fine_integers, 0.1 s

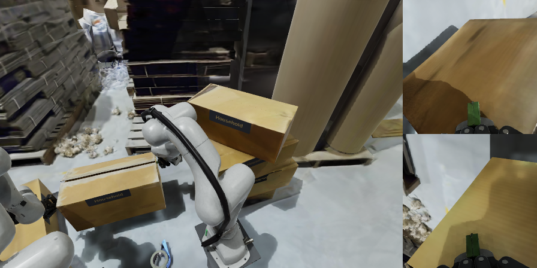R 628 -160 368, 50 35 -79, -86 14 -48, 1. L 548 433 368, 48 -41 -77, 70 -35 62, 0. Camera -319 -70 1403, 69 -31 -65, -41 -91 -1
62834,-15984,36783,-17201,18039,-1284,72,54762,43264,36848,21437,12414,2976,0

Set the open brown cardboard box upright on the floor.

62301,-15021,33662,-17247,17934,-1280,2,54274,42230,33639,21459,12443,2898,0
